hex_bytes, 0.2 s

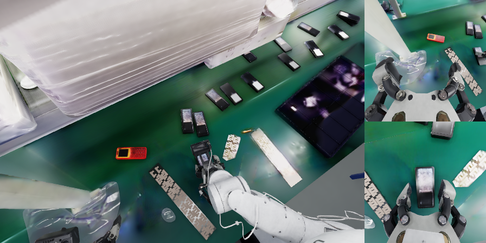R 103 736 154, -13 84 52, 95 -5 32, 72. L -227 551 -41, -21 55 81, 97 0 25, 120. Camera 768, 1 91 42, 100 -1 0

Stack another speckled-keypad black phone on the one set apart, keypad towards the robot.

9417D48B57CF7A9872647800800800800800800000
